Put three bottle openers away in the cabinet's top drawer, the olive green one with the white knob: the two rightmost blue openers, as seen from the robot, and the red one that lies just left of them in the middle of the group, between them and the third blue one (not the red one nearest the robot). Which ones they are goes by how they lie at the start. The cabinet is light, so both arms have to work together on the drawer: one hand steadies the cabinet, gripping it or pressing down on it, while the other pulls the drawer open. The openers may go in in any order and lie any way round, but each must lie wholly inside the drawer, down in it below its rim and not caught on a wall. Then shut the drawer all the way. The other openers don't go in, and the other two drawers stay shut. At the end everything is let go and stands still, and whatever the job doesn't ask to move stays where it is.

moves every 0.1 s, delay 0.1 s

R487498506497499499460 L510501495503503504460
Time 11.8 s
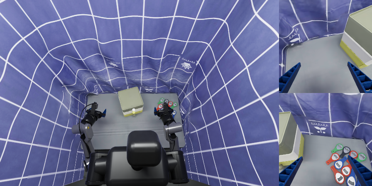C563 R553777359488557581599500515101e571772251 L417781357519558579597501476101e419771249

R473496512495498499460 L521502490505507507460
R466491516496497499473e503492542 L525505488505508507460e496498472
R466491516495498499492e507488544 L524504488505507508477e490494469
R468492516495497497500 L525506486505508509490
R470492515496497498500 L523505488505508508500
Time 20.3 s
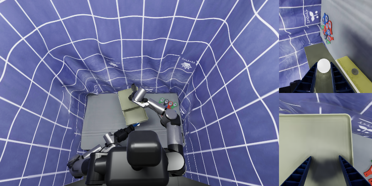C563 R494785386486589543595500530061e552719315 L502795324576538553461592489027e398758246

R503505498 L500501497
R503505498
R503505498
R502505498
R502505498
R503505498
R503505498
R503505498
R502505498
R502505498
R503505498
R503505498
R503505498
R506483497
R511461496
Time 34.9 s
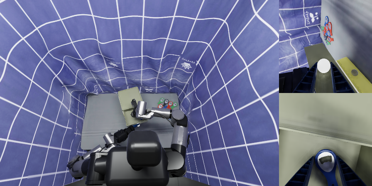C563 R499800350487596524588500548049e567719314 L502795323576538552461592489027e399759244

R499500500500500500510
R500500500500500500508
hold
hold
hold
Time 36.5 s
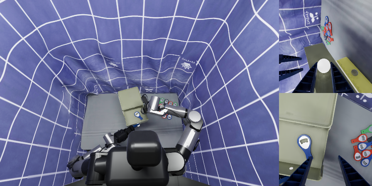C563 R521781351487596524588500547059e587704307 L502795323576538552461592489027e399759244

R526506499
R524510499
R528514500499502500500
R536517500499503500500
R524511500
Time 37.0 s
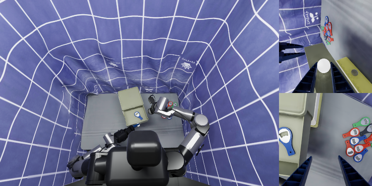C563 R536786351488596523590500544059e596705301 L502795323576538552461592489027e399759244

R524514500499502499500
R525519500499502499500
R532523500499503499500
R523516500
R523516500499503500500
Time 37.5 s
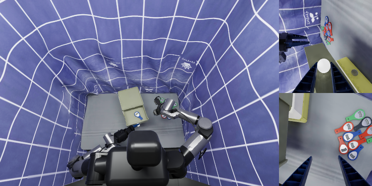C563 R549795351489597523591500542059e602707296 L502795323576538552461592489027e399759244

R526520501
R532525500499503499500
R522517499499503499500
R521517499499503499500
R525520501499503500500
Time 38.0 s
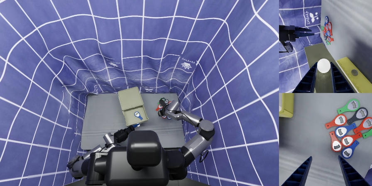C563 R560804351490597522592501539059e606710292 L502795323576538552461592489027e399759244

R532524500499504499500
R523516500499503499500
R522517499499502499500
R525521501499503500500e503513494
R528524498498504499500e502515494
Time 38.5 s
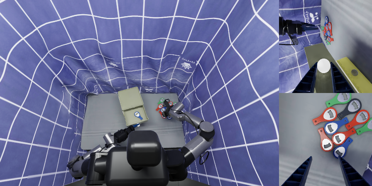C563 R572814352492597522594500535059e607713290 L502795323576538552461592489027e399759244

R518517499499504500500
R512515500499503500500
R510516501499503500500
R509515500
R507513499499502500500
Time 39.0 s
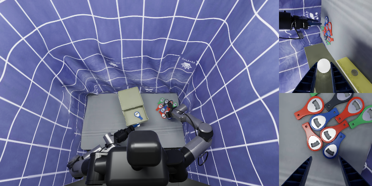C563 R581823352494598521595500530059e607718289 L502795323576538552461592489027e399759244

R506510499
R504508499
R504507499499502500500
R503506500
R503506500
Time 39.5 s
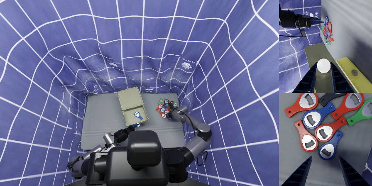C563 R583827352495598520596500528059e606721289 L502795323576538552461592489027e399759244

R503506500
R503506499
R501503499
hold
hold
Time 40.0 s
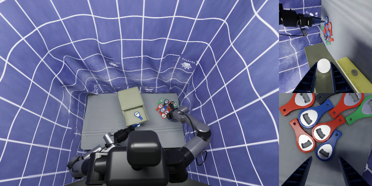C563 R585829352495598520596500528059e606722289 L502795323576538552461592489027e399759244

hold
R500510500500498500505
R501520500500495500505
R502520498499497500500
R502514498
R500508500
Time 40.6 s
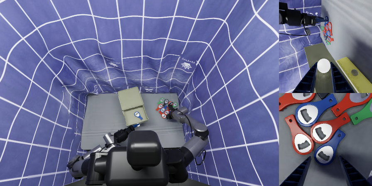C563 R585835352494598519595500532063e604726290 L502795323576538552461592489027e399759244

R500506500
R500503500500500500460
R500501500500500500460
R500500500500500500460
R500500500500500500460
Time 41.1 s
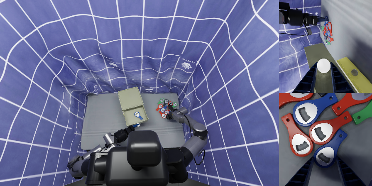C563 R585837352494598519595500532049e603727290 L502795323576538552461592489027e399759244

R500500500500500500460
R500500500500500500460
R500494500
R500487500
R496468501
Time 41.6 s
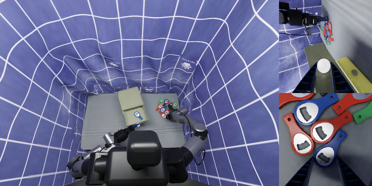C563 R585836351494598518595500532049e604726290 L502795323576538552461592489027e399759244

R490453501
R491466504
R497487504
R501498501
R502499501
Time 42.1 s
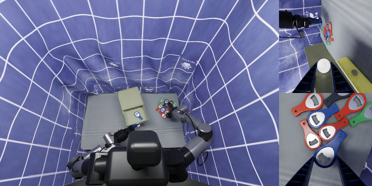C563 R582824351494598519595500532049e607718289 L502795323576538552461592489027e399759244

R502499501
R501499501
R501499501
R502499501
R501499501
R501499501
R501499501
R501499501
R501499501
R485483499
R469467497500498500490
R459459498501496501490
R460459499501497501490
R460459498501496500490
R459458498501496500490
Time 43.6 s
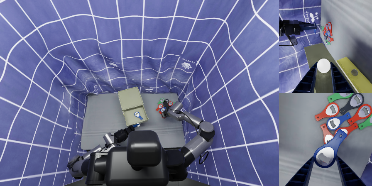C563 R566808349493598518594500534049e606712291 L502795323576538552461592489027e399759244

R458459498501497500490
R456460497501497501490e489494513
R454463496501496501490e485496515
R452466496501496501490
R455474496501496501490
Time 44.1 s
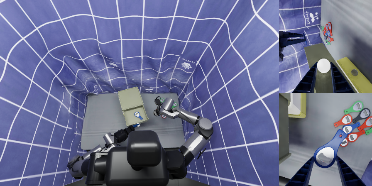C563 R546789347493598518593500537049e601707297 L502795323576538552461592489027e399759244

R460481497501496501490
R464485496500497500490
R478490498e486487510
R477493498500497501490e485486510
R472495497
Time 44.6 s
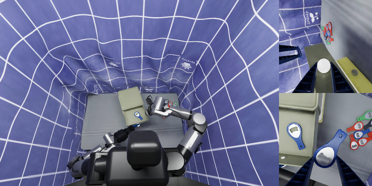C563 R529781345492598518591500542049e591705305 L502795323576538552461592489027e399759244

R462494496500497500490
R477496497
R477497497501497500490
R470499496500497500490e476489510
R462499495500496500490e469488512
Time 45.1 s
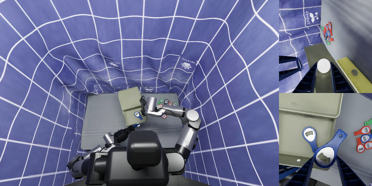C563 R515780343491598518589500545049e582703310 L502795323576538552461592489027e399759244

R479498499
R483510498
R482523498500499500490
R480527495
R489516496e488502503
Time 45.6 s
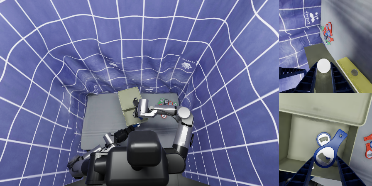C563 R503784342490598518588500548049e571703314 L502795323576538552461592489027e399759244

R496515498e494501501
R500516501
R500518499
R500515498
R500512499
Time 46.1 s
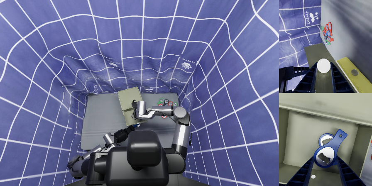C563 R501792342490598518588500548049e568706315 L502795323576538552461592489027e399759244

R500510499
R500509499
R499508499
R499508499
R499508499
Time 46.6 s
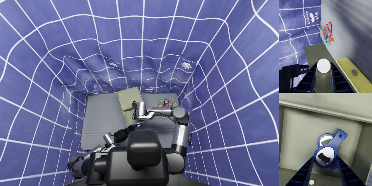C563 R501797342491598518588500548049e567708315 L502795323576538552461592489027e399759244

R500507499e501510499
R500504499e502509499
R499501498
hold
hold
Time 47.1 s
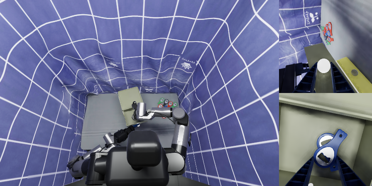C563 R502799342491598518588500548048e568711315 L502795323576538552461592489027e399759244

hold
R499500500500499500514
R499500500500499500510
R499500500500500500508
hold
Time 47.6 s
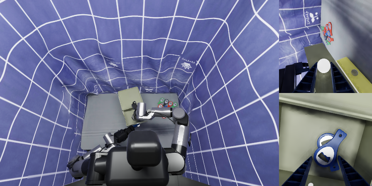C563 R501798342491598518587499549058e568710315 L502795323576538552461592489027e399759244

hold
hold
R500477500
R501453500
R514449509501502501483
R529459515501504501483
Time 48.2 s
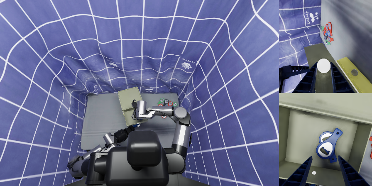C563 R503788341491598517588500548054e570706314 L502795323576538552461592489027e399759244

R536480516501506500490
R534494514501506500500
R535503511500506500500
R524503507500504500500
R523506507500505500500e513494493
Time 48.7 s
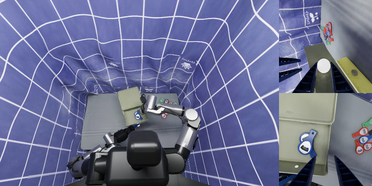C563 R519780348492598519592499540041e582700310 L502795323576539552461592489027e399759244

R528508509500506500500e515495492
R536509512500507499500
R523506508500505500500
R523510507500506500500
R527514510501508500500
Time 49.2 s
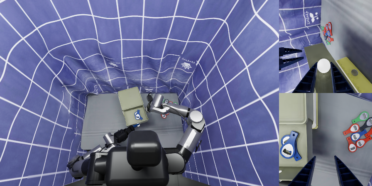C563 R531784353494598520595500531041e588700307 L502795323576539552461592489027e399759244

R535518511500510499500
R522512506500506500500
R521514506500507500500
R525519508500509500500
R532523509500511499500
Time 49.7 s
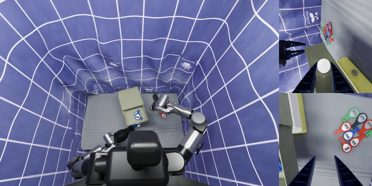C563 R543790357496597522598499518041e593702304 L502795323576539552461592489027e399759244

R521515506500507500500
R520516505500507500500e506513496
R525520508501510500500e506517495
R530524508500512500500
R519515505500508500500
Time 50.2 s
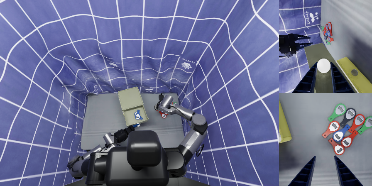C563 R555800361501597524600499502041e596708302 L502795323576539552461592489027e399759244

R519515506500509500500
R523520508500511500500
R528524508500513499500
R527524507501514499500e500521497
R527524508501515500500e499524496
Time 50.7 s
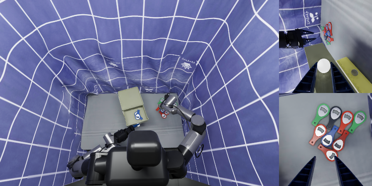C563 R567809366506597524598499482041e596713301 L502795323576539552461592489027e399759244

R520519504500512501500
R521519506500513500500
R522519508501516500500
R516514505501511500500
R511513503500509500500e495518498
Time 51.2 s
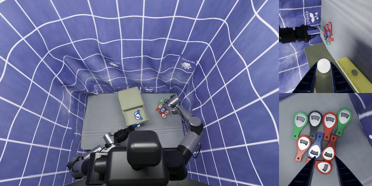C563 R578819370512597523591499458041e594722301 L502795323576539552461592489027e399759244

R511514504501511500500e492528495
R510516502500512501500
R506512500500508501500
R504509501500506500500
R502510499500507501500
